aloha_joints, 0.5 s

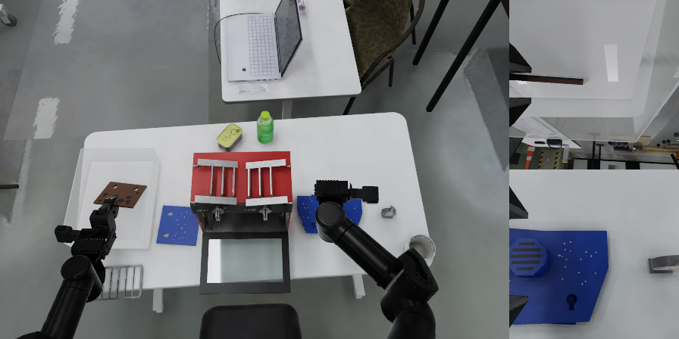R joints -42 -31 59 -79 -135 -47 -77, 537 -276 89, 19 -20 -96, -97 10 -21, 75. L joints -13 49 -29 -72 144 -1 11, 579 440 84, 86 -5 -50, 50 -3 86, 25. Camera 49 -25 1329, 45 0 -89, -5 -100 -2
[-0.234, 0.860, -0.501, -1.262, 2.517, -0.024, 0.189, 0.23, -0.741, -0.539, 1.038, -1.381, -2.350, -0.822, -1.344, 0.70]

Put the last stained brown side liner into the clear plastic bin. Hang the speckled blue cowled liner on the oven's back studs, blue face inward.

[0.224, 1.157, -0.255, -1.797, 2.679, -0.262, 0.180, 0.24, -0.741, -0.539, 1.038, -1.381, -2.350, -0.822, -1.344, 0.71]
